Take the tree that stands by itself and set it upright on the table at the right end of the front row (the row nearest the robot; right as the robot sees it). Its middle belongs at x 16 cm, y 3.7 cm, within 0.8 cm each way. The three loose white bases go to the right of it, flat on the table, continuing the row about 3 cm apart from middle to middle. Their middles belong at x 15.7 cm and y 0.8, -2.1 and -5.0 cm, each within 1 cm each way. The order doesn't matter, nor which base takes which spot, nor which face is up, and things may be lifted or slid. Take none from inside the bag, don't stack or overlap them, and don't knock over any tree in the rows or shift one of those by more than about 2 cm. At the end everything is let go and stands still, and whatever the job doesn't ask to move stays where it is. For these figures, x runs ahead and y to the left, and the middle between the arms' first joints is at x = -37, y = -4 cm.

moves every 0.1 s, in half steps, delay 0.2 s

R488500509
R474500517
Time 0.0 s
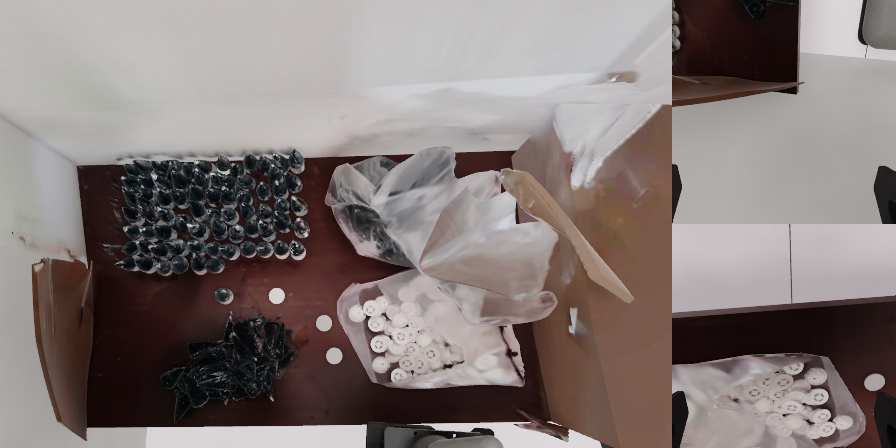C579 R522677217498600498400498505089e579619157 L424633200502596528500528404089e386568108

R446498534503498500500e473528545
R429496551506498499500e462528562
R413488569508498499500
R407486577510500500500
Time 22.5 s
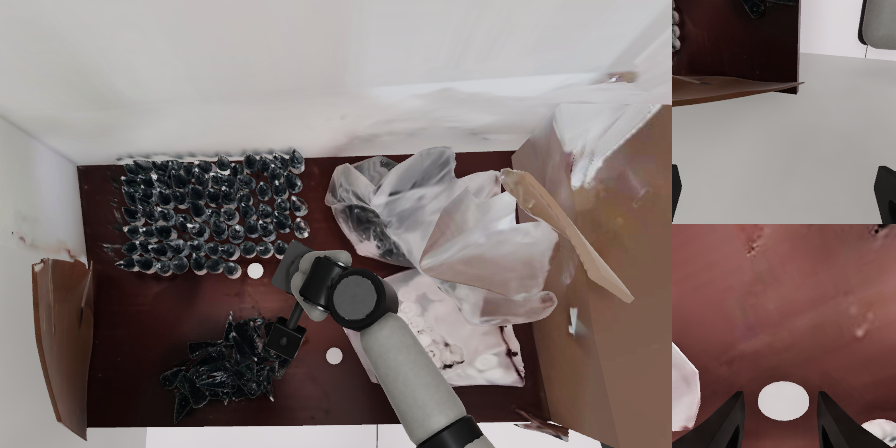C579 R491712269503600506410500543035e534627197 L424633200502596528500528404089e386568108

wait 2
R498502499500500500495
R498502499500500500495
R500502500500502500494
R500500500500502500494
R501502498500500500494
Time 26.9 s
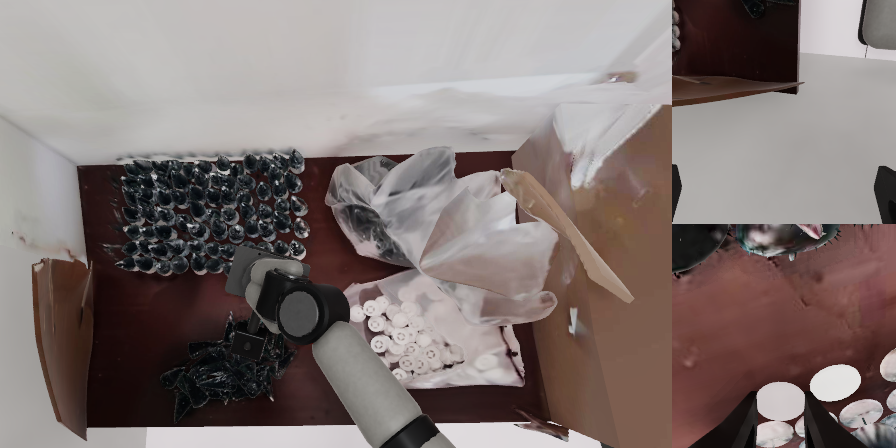C579 R473711273494597523404488527022e528629198 L424633200502596528500528404089e386568108

R500498500
R505488494
R507478488501500498492
R527470465497502498491
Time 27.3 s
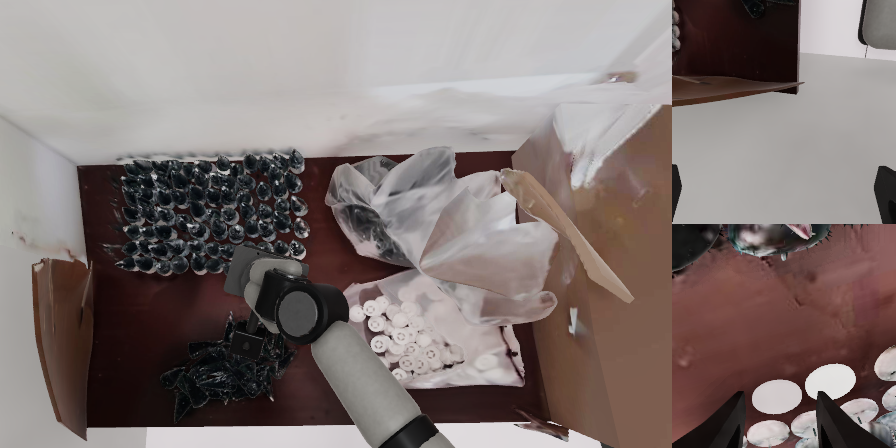C579 R473710273494597523404488526033e531629197 L424633200502596528500528404089e386568108

R542470446492502497494
R565480429489502494500
R577492421487502490500
R574498418485502491500
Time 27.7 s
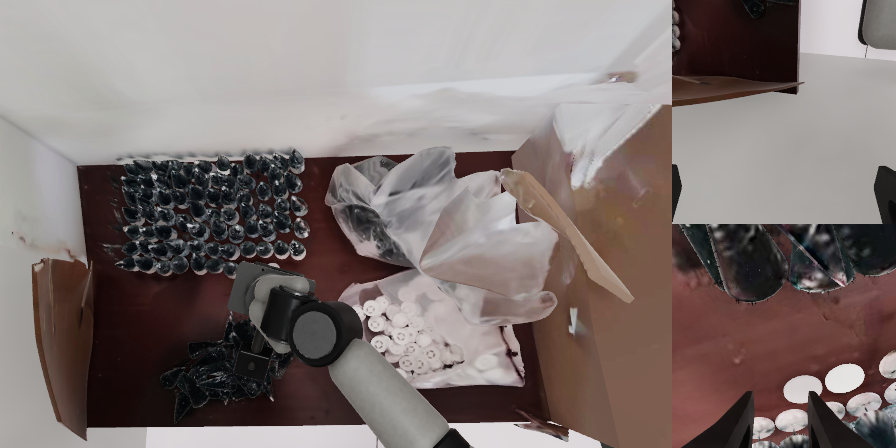C579 R480705261496598518404491526025e542627193 L424633200502596528500528404089e386568108

R567496423486502492500
R558494436489504494500
R550496443489502494500
R538508458492502497500
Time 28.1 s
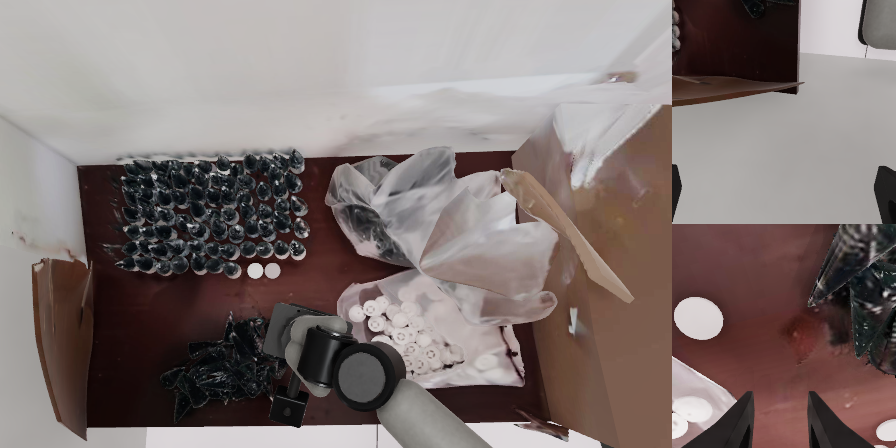C579 R491704248500599510403497526025e553624187 L424633200502596528500528404089e386568108

R526516470e519506479
R511518483e508514486
R501520488
R498510499
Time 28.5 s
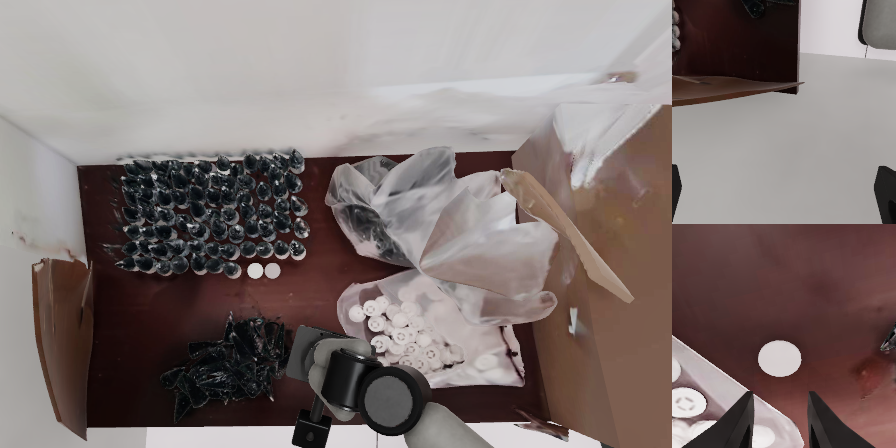C579 R497707241502600507404500527025e558623184 L424633200502596528500528404089e386568108

hold
hold
hold
R499508502498502499510
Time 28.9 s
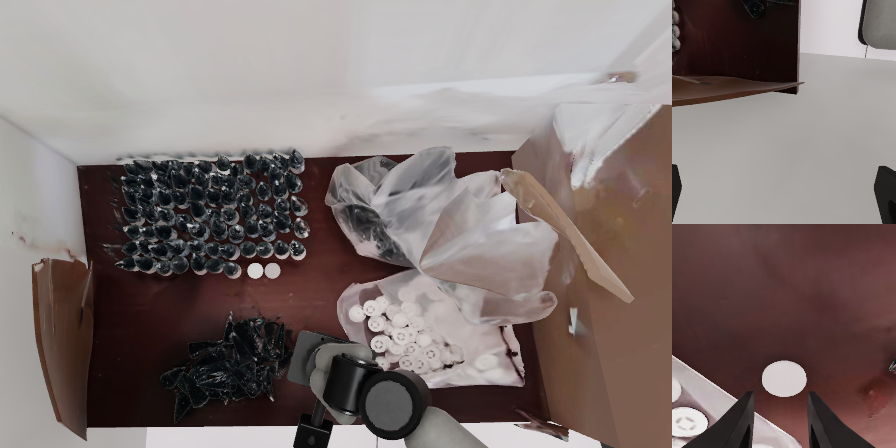C579 R497708241502600507404500526025e558624183 L424633200502596528500528404089e386568108

R499516502498502499510
R500520500500500500506
R498522499
R498516499
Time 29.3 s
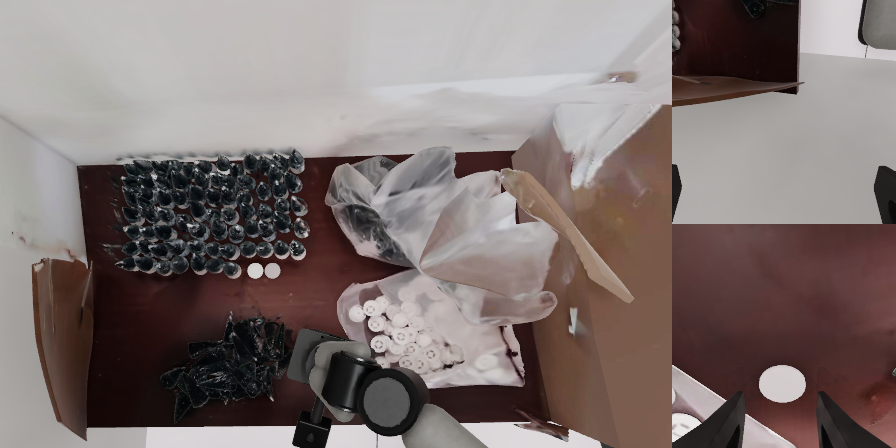C579 R497710242502600507404500527035e557625183 L424633200502596528500528404089e386568108

R497512498
R497504498
R497504498
R500504497
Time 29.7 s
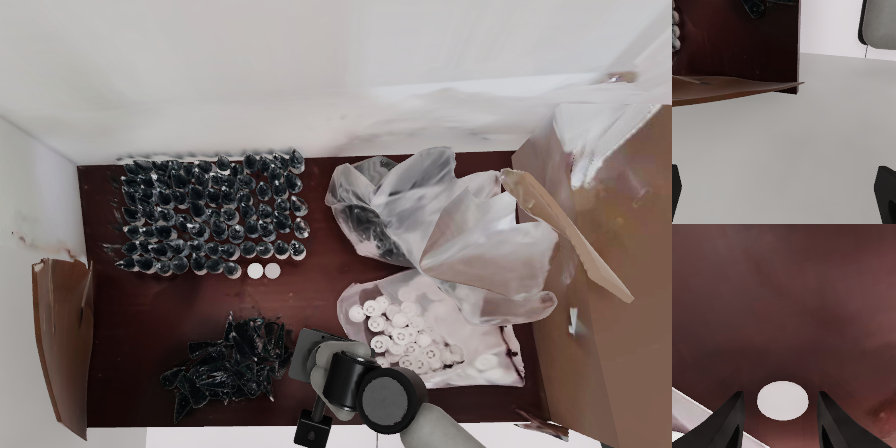C579 R497712242502600507404500527035e557626183 L424633200502596528500528404089e386568108

R500504497
R498504496
R498504496
R498504496
R500504497
R498504499
R500504497
R500504497
R500504497
R500504497
R498504496498500499495
R500504497498500499495
R500504497500500500494
R502502497500500500494
R501502498500500500495
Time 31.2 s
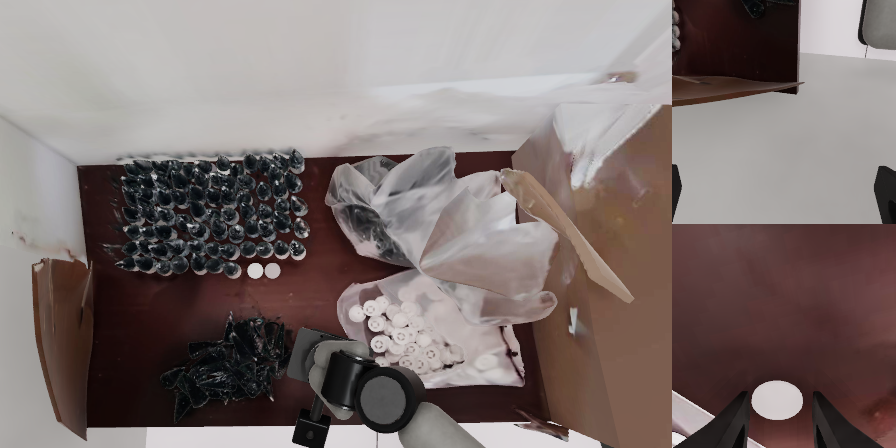C579 R496712242502600507404500527029e556626183 L424633200502596528500528404089e386568108

R498500499500500500494
R501502498500500500494
R501502498500500500494
R501502498498502499494
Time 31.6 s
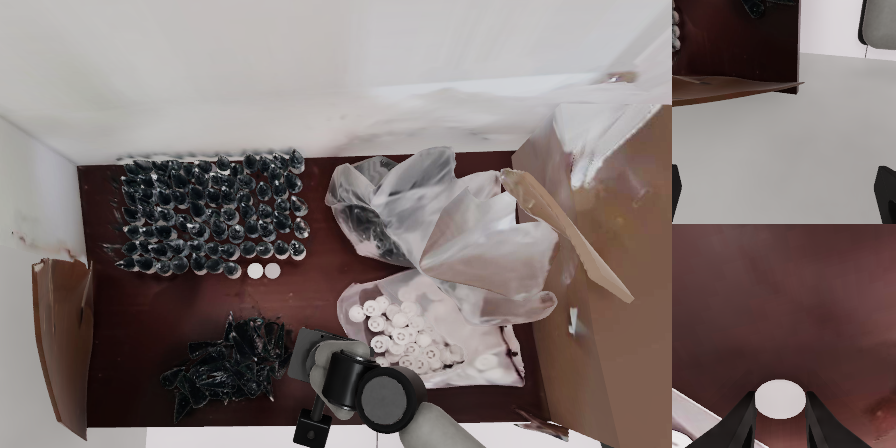C579 R496712242502600507404500527022e556626183 L424633200502596528500528404089e386568108

R498500499500500500495
R500500497500500500495
R501496498498500499507
R498490499
